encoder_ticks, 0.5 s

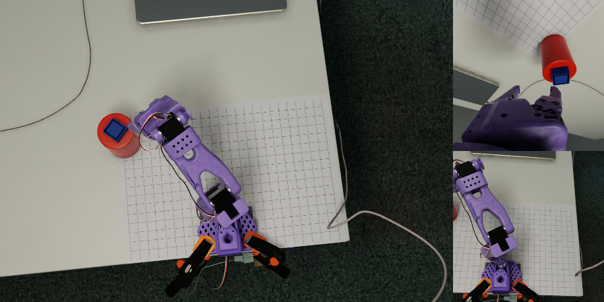R joints -32 -25 2 80 97, 182 118 156, 42 27 -87, -57 82 -3, 44. Camera -105 12 1219, 19 -2 -98, -10 -99 0
1689,1767,2074,2961,3148,44

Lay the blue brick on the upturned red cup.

1698,1758,2080,2955,3147,45
